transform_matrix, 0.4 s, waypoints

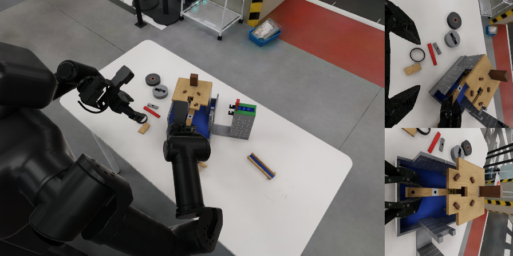R 487 -51 49, 63 35 -69, 48 -88 0, 24. L 396 118 104, 55 -15 -82, -25 -97 0, 95. Camera 17 -490 976, 42 37 -83, 65 -76 -1
right matrix: 0.605 0.482 0.634 0.487 0.335 -0.876 0.347 -0.051 0.722 0.002 -0.691 0.049; gripper: 0.024
left matrix: 0.793 -0.252 0.554 0.396 -0.206 -0.968 -0.146 0.118 0.573 0.002 -0.820 0.104; gripper: 0.095

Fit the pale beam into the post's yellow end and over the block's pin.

right matrix: 0.603 0.485 0.634 0.492 0.335 -0.875 0.351 -0.047 0.724 0.001 -0.690 0.047; gripper: 0.000
left matrix: 0.793 -0.253 0.554 0.396 -0.206 -0.968 -0.147 0.118 0.573 0.002 -0.820 0.104
